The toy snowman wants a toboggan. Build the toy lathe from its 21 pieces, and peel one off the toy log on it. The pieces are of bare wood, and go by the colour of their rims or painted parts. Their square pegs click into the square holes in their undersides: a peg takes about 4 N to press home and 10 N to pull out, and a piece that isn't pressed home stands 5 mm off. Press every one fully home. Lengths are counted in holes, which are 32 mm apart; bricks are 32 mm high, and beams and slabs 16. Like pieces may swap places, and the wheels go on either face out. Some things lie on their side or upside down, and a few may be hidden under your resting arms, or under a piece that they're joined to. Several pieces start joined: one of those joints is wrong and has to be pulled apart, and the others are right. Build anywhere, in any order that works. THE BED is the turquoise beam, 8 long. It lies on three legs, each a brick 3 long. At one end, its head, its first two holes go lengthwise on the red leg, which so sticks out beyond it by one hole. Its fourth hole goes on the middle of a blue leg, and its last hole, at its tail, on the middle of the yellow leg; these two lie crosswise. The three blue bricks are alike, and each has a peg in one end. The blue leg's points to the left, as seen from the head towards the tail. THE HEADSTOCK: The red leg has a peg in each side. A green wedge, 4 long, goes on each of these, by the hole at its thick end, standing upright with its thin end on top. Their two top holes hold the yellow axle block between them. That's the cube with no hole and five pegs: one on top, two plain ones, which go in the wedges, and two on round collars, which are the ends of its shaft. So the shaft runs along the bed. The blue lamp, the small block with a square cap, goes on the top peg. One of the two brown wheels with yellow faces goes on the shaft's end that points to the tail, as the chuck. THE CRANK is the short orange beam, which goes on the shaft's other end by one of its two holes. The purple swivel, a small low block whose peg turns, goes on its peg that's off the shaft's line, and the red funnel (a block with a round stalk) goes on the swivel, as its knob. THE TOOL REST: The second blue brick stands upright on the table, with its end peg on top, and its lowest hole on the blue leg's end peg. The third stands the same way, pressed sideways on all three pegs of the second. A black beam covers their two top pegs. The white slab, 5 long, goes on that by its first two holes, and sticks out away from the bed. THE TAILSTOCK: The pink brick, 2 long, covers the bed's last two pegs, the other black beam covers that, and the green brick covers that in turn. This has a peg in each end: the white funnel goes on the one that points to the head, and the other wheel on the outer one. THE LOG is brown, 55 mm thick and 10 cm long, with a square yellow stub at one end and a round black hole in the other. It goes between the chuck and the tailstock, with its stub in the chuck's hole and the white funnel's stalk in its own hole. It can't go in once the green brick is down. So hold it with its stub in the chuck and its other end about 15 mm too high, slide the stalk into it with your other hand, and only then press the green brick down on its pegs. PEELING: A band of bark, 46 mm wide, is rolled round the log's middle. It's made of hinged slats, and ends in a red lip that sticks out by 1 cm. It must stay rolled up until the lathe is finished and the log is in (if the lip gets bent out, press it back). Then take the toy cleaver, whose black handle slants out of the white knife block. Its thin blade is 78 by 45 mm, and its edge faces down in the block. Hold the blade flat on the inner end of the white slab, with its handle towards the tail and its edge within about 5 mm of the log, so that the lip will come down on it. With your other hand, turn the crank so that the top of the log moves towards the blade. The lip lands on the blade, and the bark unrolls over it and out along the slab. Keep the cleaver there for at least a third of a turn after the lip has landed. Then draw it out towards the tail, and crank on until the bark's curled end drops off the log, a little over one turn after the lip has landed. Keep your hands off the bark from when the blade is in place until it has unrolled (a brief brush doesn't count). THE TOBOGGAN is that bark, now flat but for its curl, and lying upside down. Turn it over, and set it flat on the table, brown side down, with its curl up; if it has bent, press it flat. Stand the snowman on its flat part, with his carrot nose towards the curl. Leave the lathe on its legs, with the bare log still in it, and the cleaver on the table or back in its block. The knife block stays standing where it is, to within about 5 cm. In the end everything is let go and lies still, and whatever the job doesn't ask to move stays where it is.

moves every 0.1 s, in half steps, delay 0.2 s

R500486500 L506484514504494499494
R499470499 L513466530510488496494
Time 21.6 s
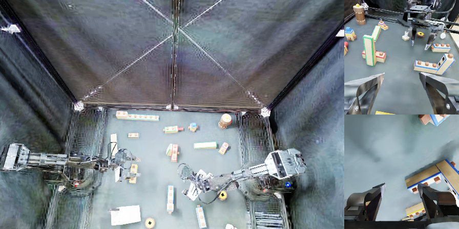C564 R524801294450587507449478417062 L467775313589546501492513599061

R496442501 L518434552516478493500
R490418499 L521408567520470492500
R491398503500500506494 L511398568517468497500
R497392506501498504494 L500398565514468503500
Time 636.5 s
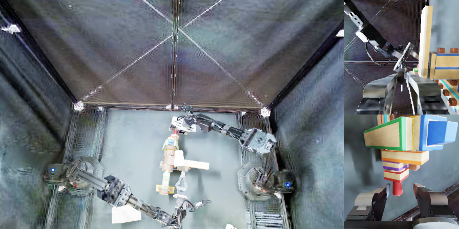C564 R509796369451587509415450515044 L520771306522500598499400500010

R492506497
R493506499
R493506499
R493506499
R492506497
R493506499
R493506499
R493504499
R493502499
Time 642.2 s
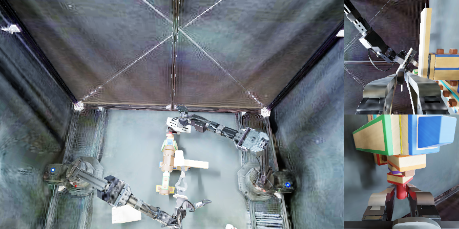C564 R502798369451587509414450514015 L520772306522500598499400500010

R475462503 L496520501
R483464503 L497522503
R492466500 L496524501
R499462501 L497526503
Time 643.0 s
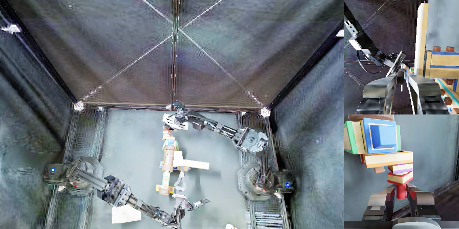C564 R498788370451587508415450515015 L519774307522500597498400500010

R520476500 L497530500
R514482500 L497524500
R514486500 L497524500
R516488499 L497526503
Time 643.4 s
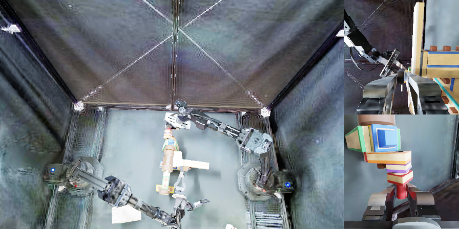C564 R500784369450586508415449514015 L519776307522500598498400501010

R518490499 L496528501
R520492497 L496528501
R516494499 L496528501
R508496500 L496526501
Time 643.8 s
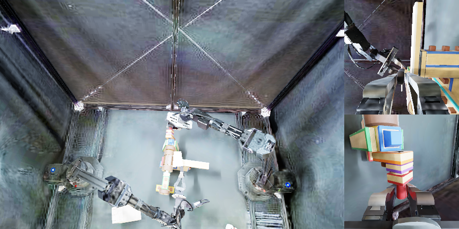C564 R503783369450586509415449514015 L518777307522500598498400501010

R506496500 L497524503
R503498500 L499520501
R503498500 L499522501
R504498501 L500522500
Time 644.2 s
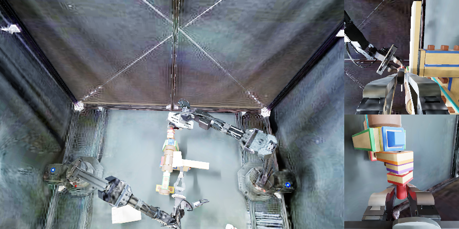C564 R504782369450586509415449514015 L518778307522500598498400500010

R503496500 L499520501
R503498500 L500520500
R503496500 L500520500
R504498501 L499520501
R503496500 L499520501
R503498500 L499520501
L500518500
R503496500 L499520501
R503496500 L500514500
R503496500 L500512500
R503496500 L500512500
R504496501 L500512500
L500512500
L500508500
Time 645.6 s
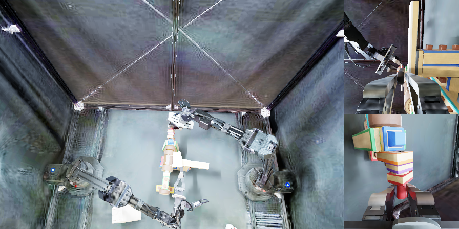C564 R504782369450586509415449514015 L518779307522500598499400500010

L500506500
L497506500
L500506500
hold
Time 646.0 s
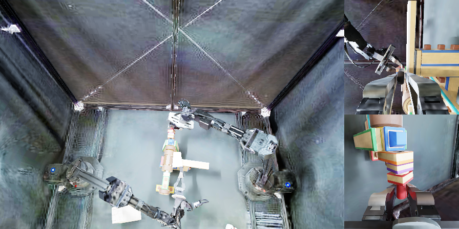C564 R504782369450586509415449514014 L518780307522500598499400500010

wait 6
L500500500500502500490
L501504499500506500490
L501502499500506500490
hold
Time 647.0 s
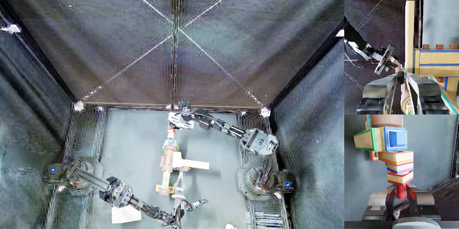C564 R504782369450586508415449514014 L518781307522500598500400500010

L499494499
L499494499
L499494499
L499494499
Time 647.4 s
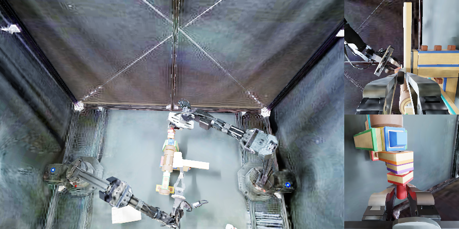C564 R504782369450586508415449514014 L519782307524499597500400499010

L499492501
L497492500
L500494500
L500494500
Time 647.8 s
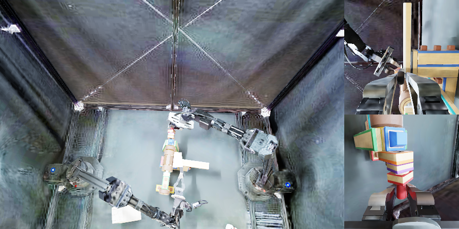C564 R504782369450586508415449514014 L518782307524499597500400499010

L500494500
L500494500
L500494500
L500494500
L500494500
L500494500
L500494500
L500496500
L500496500
L500496500
L500496500
L500496500
L501496501
L500496500
hold
L501500499
L501502501
L501504499
L501508501
L500512500
L501514499
L501516501
L501520499
L500520500
L501518499
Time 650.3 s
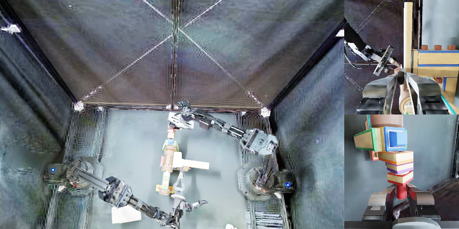C564 R504782369450586508415449514014 L518781307524500597499400500010

L501518501
L500518500
L501520499
L501518499
L501518499
L501518499
L500518500
L500518500
L500500500
L500500500
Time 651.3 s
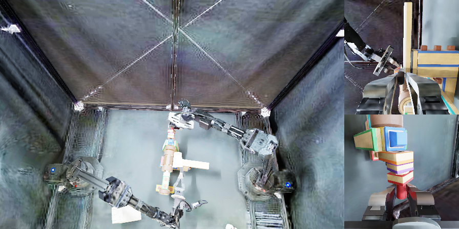C564 R504782369450586508415449514014 L518782307524500597499400500010

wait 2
L499500496
L497498494500498500490
L497494494
L496494493501496501490
L499496493
L501496496
L501502496
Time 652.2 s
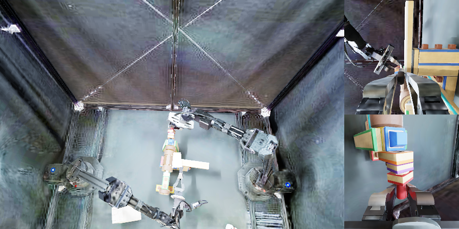C564 R504782369450586508415449514014 L518781307522500597499400500010

L501506496
L501502496
L501504496
L501504496
L503504497
L501504496
L501504499
L501504496
L501504496
L501504496
L501504496
L501504496
L501504496
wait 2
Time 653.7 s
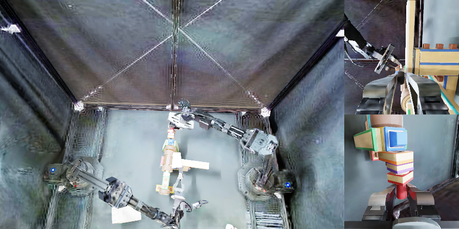C564 R504782369450586508415449514014 L517780306522500598499400500010

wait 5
L500504500
L500506500
L500508500
L500508500
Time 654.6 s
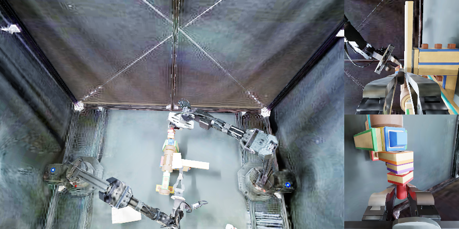C564 R504782369450586509415449514014 L518781306522499598500400499010

L500510500
L501512501
L500512503
L499514501
